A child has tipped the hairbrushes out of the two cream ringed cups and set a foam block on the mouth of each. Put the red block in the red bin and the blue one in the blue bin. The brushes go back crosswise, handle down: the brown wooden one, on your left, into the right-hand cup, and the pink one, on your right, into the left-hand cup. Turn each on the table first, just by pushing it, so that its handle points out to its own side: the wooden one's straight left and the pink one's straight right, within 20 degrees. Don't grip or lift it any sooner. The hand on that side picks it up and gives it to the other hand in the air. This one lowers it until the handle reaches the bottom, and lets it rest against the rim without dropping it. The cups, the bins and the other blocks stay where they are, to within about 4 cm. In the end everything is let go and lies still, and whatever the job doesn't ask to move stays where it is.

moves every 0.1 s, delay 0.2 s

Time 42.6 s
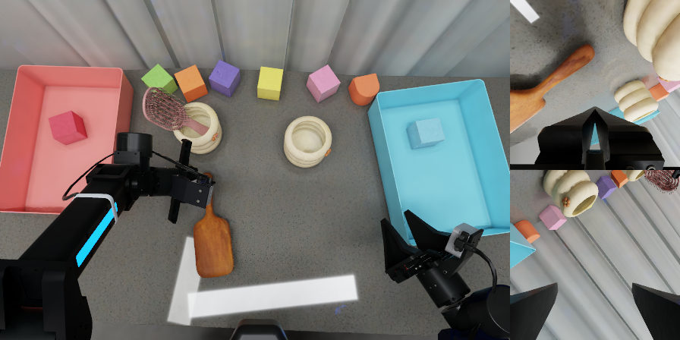C577 R560658267456520587426437477076 L477696283570571505530464588000

L504509492499508506500
L504509492499507506500
L504509491499507506500
L504509491499506505500
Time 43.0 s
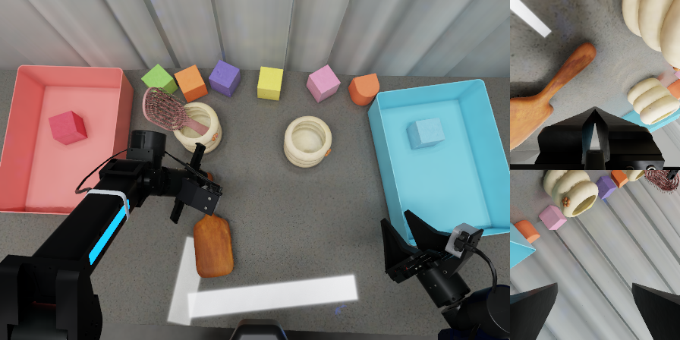C577 R560658267456520587426437477076 L479698282564577500544464582000

L503508492499506504500
L502506493498503503500
L500505494497501501500
L499504496497500500500
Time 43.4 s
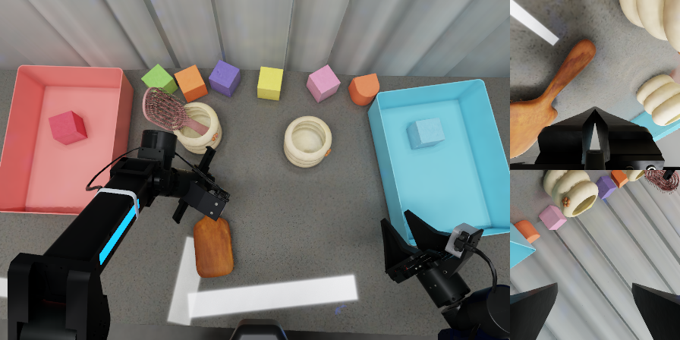C577 R560658267456520587426437477076 L480700280560580497550464579000

L499503496497500500500
L499503495496499500500
L499503495496499500500
L500503496497499500500
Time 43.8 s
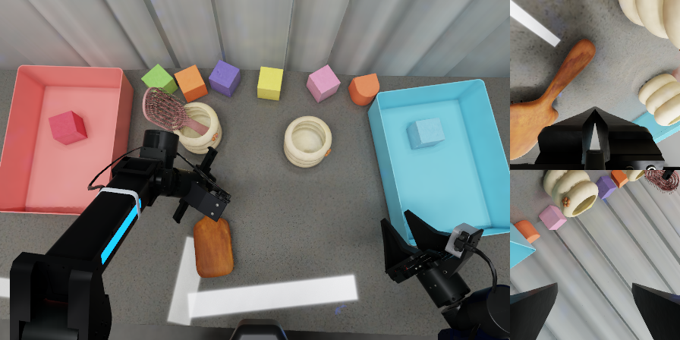C577 R560658267456520587426437477076 L480700280560580496551465578000

hold
hold
hold
L500505500
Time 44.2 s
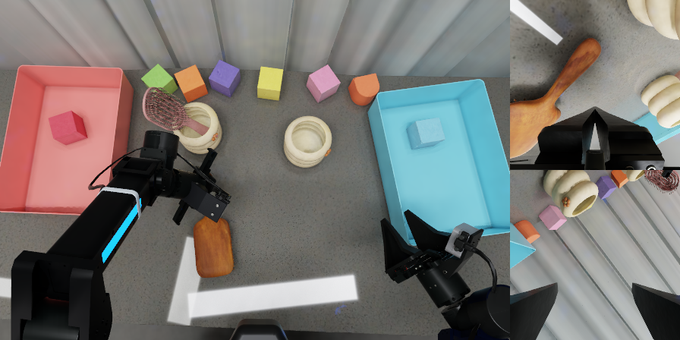C577 R560658267456520587426437477076 L480701279560580495551467580000

L500509500
L499518501
L498524502
L491524501501500501500
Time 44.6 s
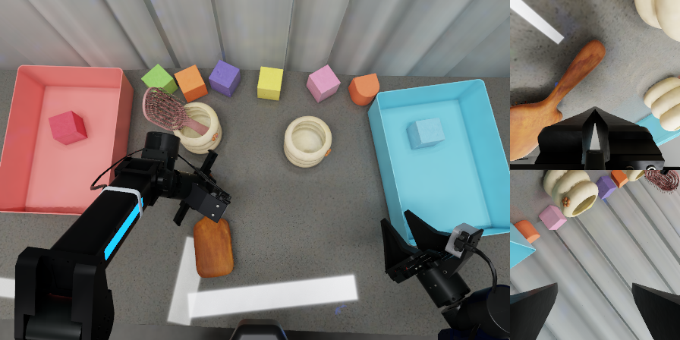C577 R560658267456520587426437477076 L480704279560580494551468580000

L485520501500499502500
L475511500500497506500
L469506498499496510500
L462504494497494516500
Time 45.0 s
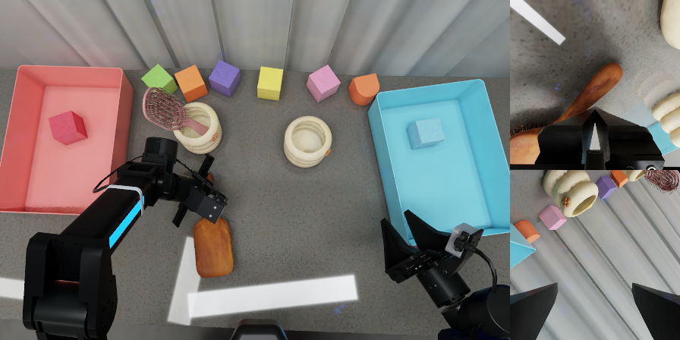C577 R560658267456520587426437477076 L476711279560580494549469582000

L459504490496493519500
L461504485496492520500
L464502482496491518500
L469499482498491517500
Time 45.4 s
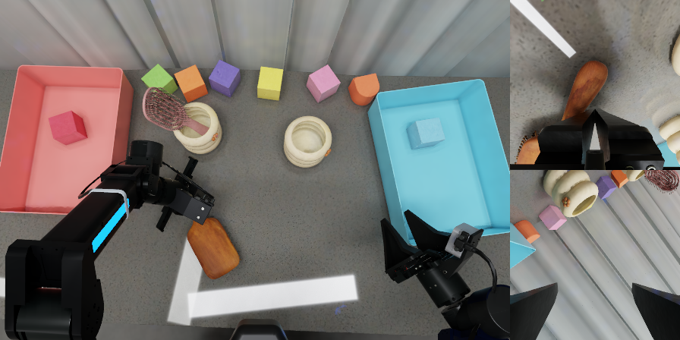C577 R560658267456520587426437477076 L462713275543590495547483587000

L471498481499491516500
L475499478500491517500
L477499477500491517500
L481498477501491516500
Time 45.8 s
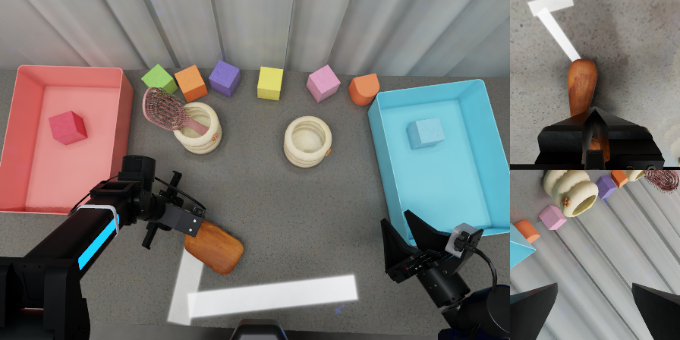C577 R560658267456520587426437477076 L452713266525597494539495592000

L485498478501491515500
L490498484502493512500
L493498490502495509500
L496493498502498505500
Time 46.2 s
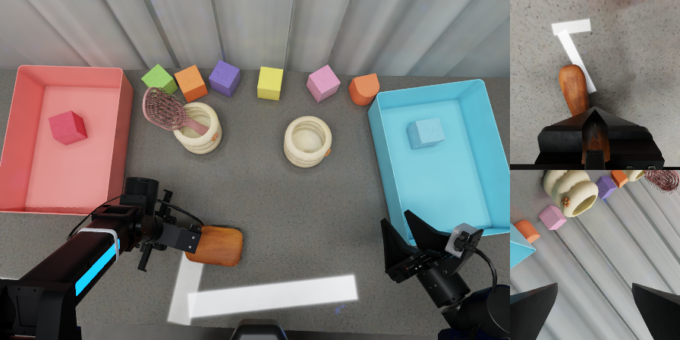C577 R560658267456520587426437477076 L447713256508600494529503596000

L498488503502499503500
L500478504502498501540
L501471502501496501540
L504468498500492501540
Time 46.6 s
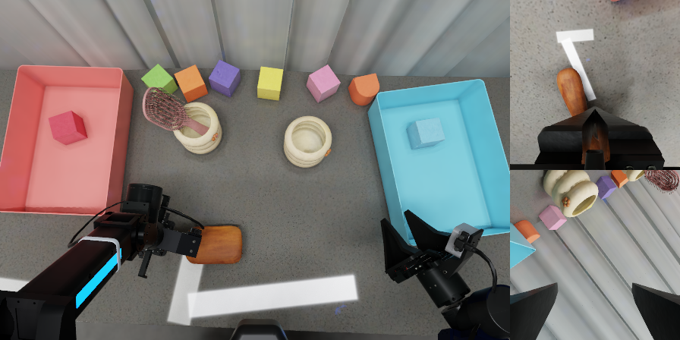C577 R560658267456520587426437477076 L446709255504600496526503596010

L506468494500488501520
L506478492500487501507
L504489493500489501500
L504496493500491501500
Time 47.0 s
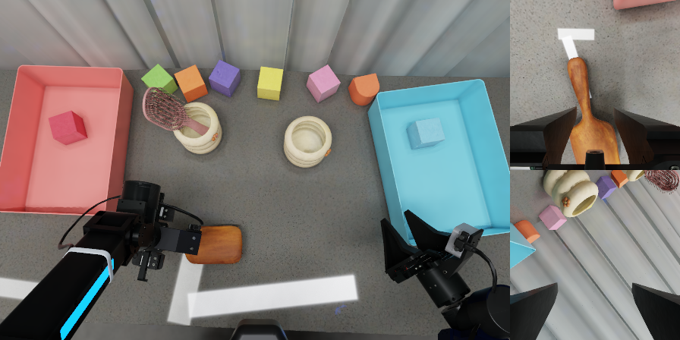C577 R560658267456520587426437477076 L449698254504600497514502599050

L503496496501494501500
L503498498502495500500
L502501498501496500500
L503503499501496500500
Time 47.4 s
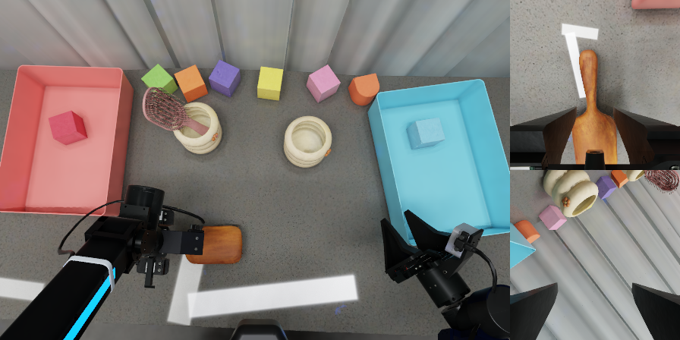C577 R560658267456520587426437477076 L450698251504600496505504600050

L503501502
L502500502
L501499503
L501499503
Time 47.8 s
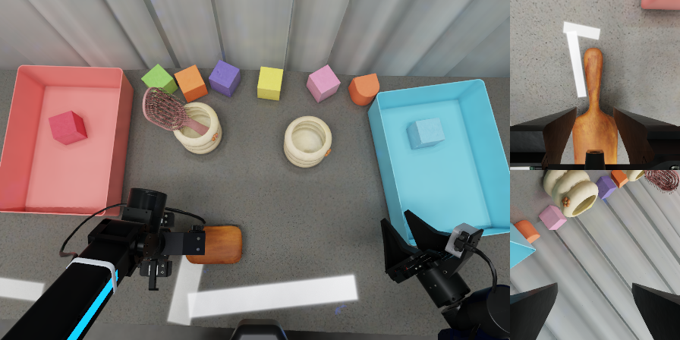C577 R560658267456520587426437477076 L451699250504600496501504600050

L501499502
L501499503
L500499502
hold
hold
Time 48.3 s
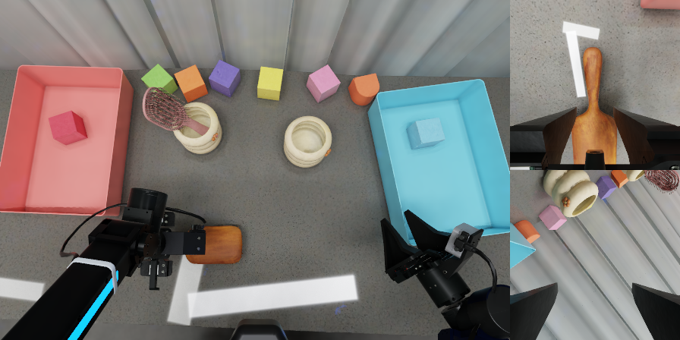C577 R560658267456520587426437477076 L451699251504600496501504600050

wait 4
L499505499
L499509499
L498518498500499501500
L497526497500498501500
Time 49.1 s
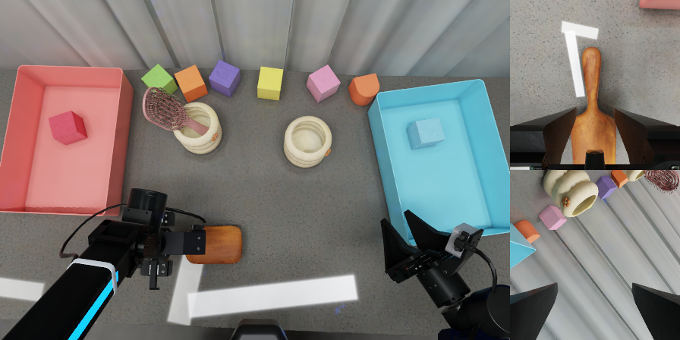C577 R560658267456520587426437477076 L451700251505600497501503600050

L497526497
L498523500
L499516501
L499511500
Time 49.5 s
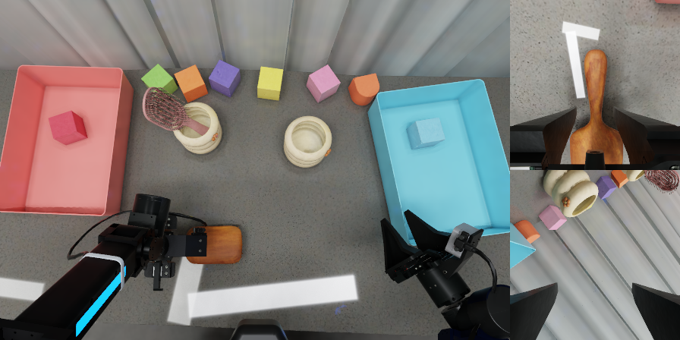C577 R560658267456520587426437477076 L450709250504600497500503600050

L499505500500498500460
L499503500500498500460
L499502499500499500464
L499502499500500500481
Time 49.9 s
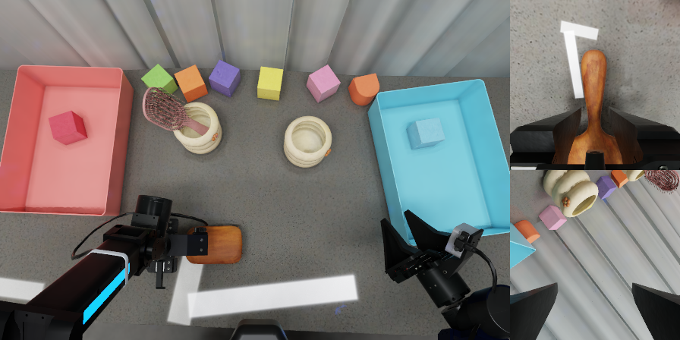C577 R560658267456520587426437477076 L450711250504600498499502600020

L499502499500500500481
L499501499499500500481
L499496499
L499491499
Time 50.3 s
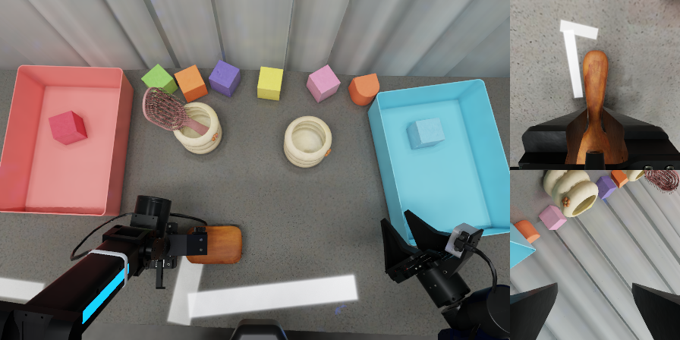C577 R560658267456520587426437477076 L450711250505600498499502600020

L502480500500499500490
L505471503501499498490
L512471509501498494490
L519475512501497490490
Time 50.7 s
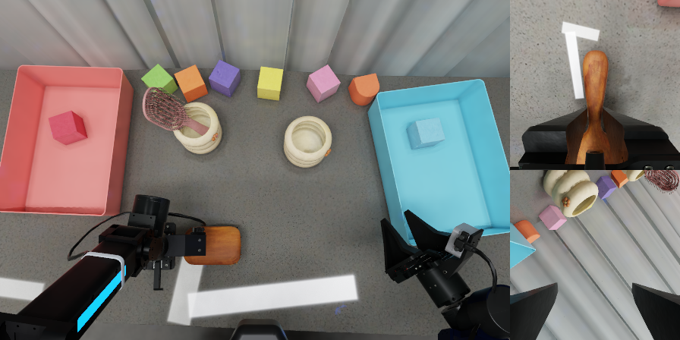C577 R560658267456520587426437477076 L450705250504600498498502600020

R496500501 L527479516501495486490
R491499503 L531481519502494485490
R481499506500500501500 L534482521502494484490
R474499509 L534483521502494483490
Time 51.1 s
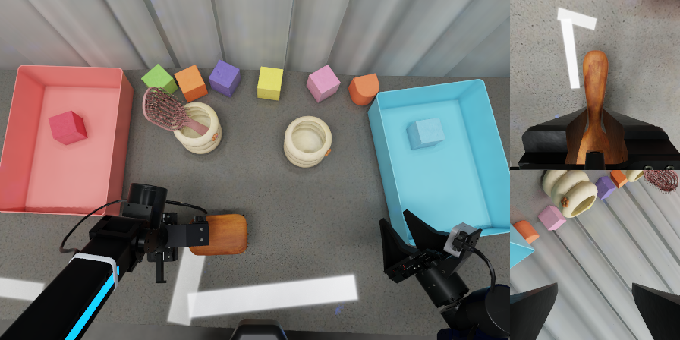C577 R559658267455520587426437477076 L457698257516599501493500600020

R469498511499501502500 L534484521502494483490
R468498511 L534484521502494483490
R468497513500501502500 L534483522502494482490
R468497513 L534482523503494482490
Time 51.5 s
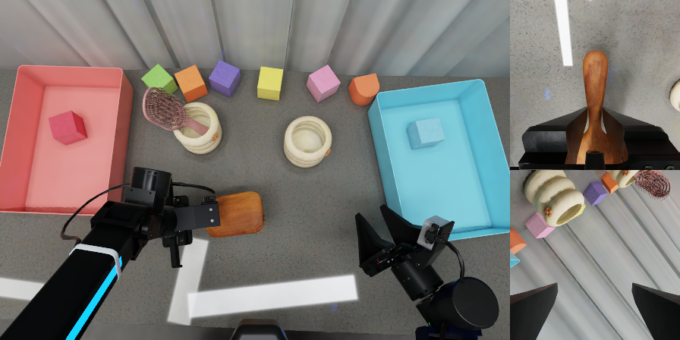C577 R546658270454521586427436476076 L468692265532595506486499599020

R468496513500501502500 L534481524503494482490
R467496513 L535481525503494482490
R469497513 L535481524503494483490
R473498511499502502500 L531482522503495484490
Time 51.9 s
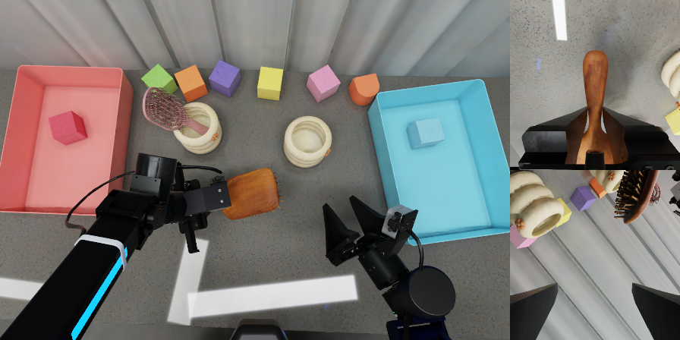C577 R533658274452520585428435475076 L478687273548587512478499597020

R481498509 L524485517503496487490
R484498508 L520487515502497489490
R486499507 L518488513502498491490
R487499506 L517488512502499491490
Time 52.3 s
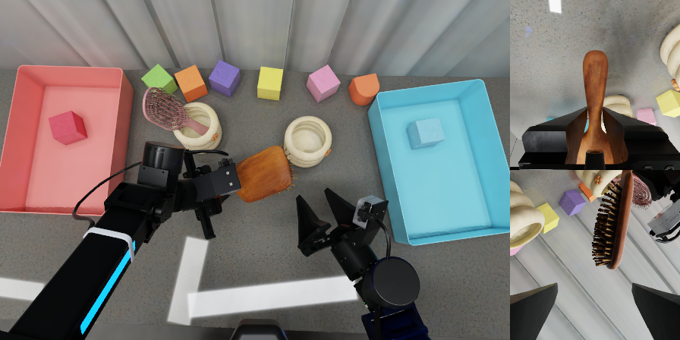C577 R524657277453520586429434476076 L486683279558579517471500596020

R490500505 L515489510502499492490
R492500504 L513490509502499493490
R495501503 L512491507502500494490
R495501503 L511491507502500494490
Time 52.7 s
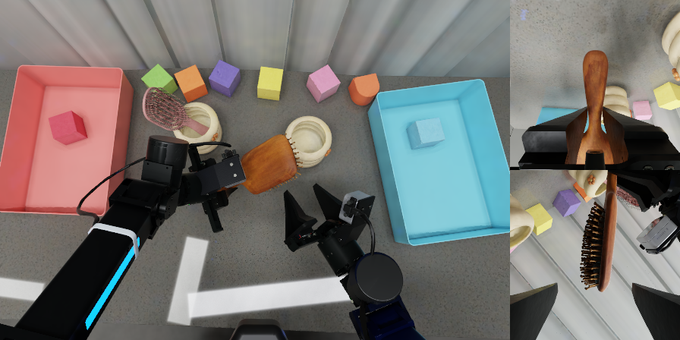C577 R519656279453520586429434476076 L490681282563575520469501595020

R494502503 L511491507503500494490
R493502503499500501500 L511491508503500494490
R495501503 L511492507502500494490
R498501503 L508493505502500495490
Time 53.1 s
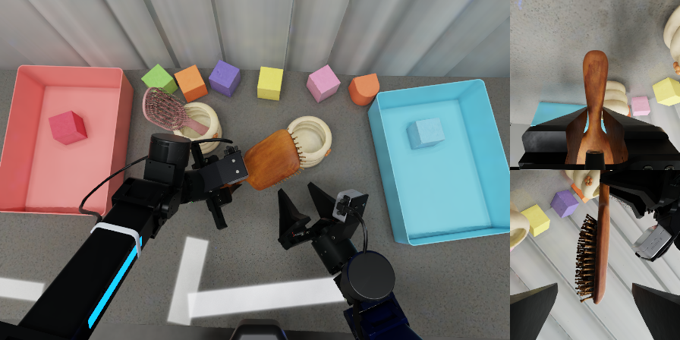C577 R516657279453520586429434476076 L492680284565573521467501594020

R500500502 L506493504502501496490
L506494503502501497490
L505494503502501497490
L505494503502501497490
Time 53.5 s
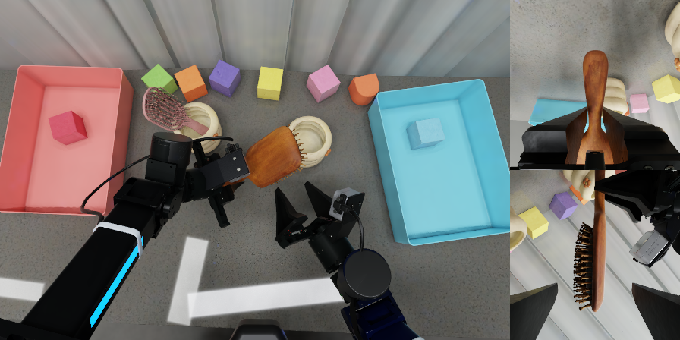C577 R516657279452520586429434476076 L493680284566572522467502594020

L504495502
L503496501
L502497501
L501498501
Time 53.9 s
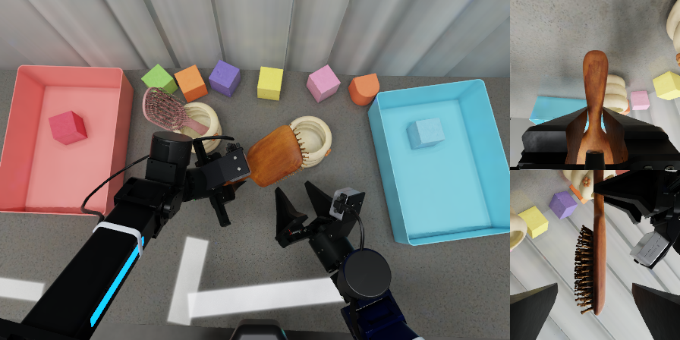C577 R516656280453520586429433476076 L494679284567571522467501595020

hold
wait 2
R498502503
R496503507
R493506514
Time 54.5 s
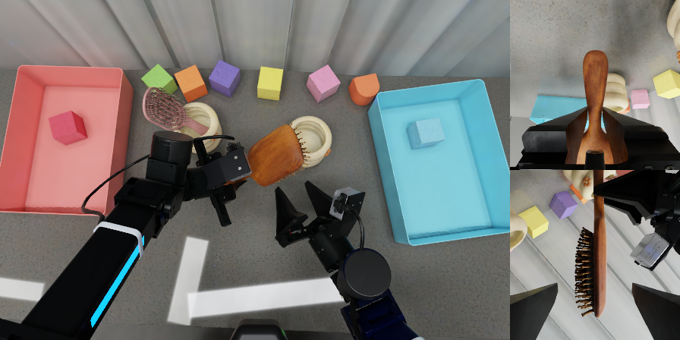C577 R516657281453520586429434477076 L494678285568570522467501595020

R490507519
R488507522501499502500
R488506522
R489505519
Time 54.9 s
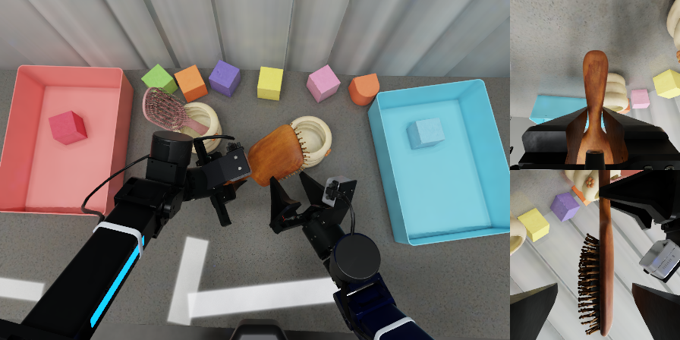C577 R513660287453521586429433477076 L494678285568570522467501595020

R490503517
R492502511
R494502506
R496502502499500500460
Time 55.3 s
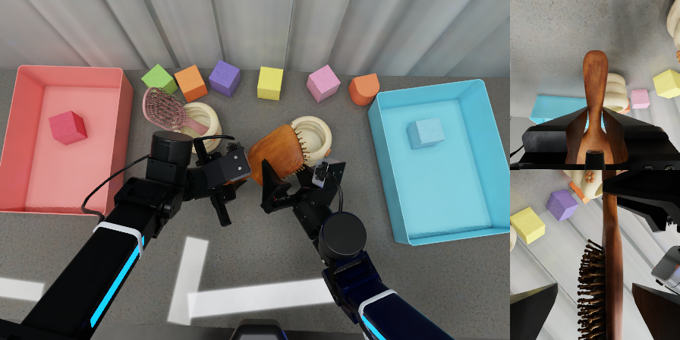C577 R510662294453519586430433477076 L494678285568570522467501595020

R497501500499500500460
R498501499500499500460
R499502499500500500460
R499502499500500500460
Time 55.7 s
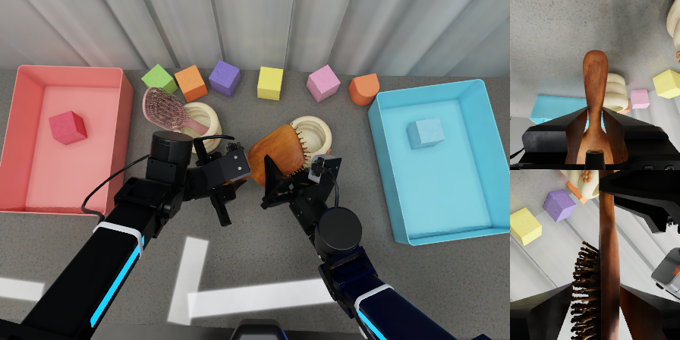C577 R509662295452519586430432476045 L494678285568570522467501595020

R500501499500500500460
hold
L500500500499500500531
L500500500499500500531
L496497498499500500525
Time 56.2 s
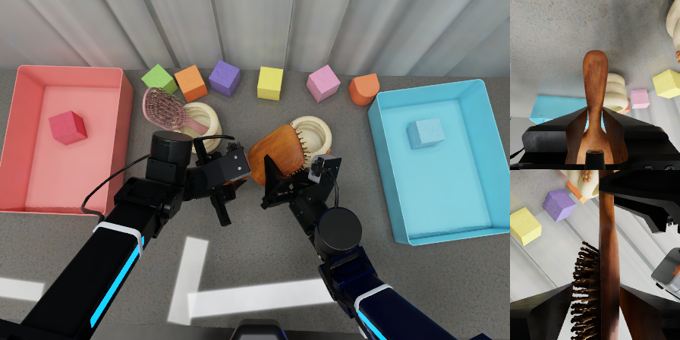C577 R509662295453519586430432477045 L494678285568570522468501595025

R499496501 L491498496499499502506
R499495501 L484490494
R499495501 L480484492
R502493503501500498490 L475480490
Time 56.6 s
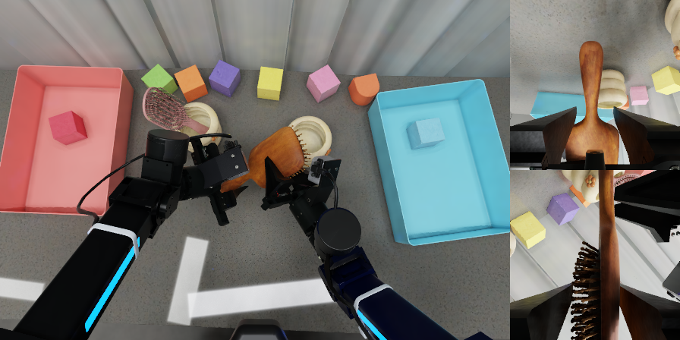C577 R509663294453521586430432478045 L491673284569569523467501594050

R505491505501501497490 L474480489
R513486509502503493490 L472481488
R519484512502505491490 L472482489
R524481515503507488490 L471481490
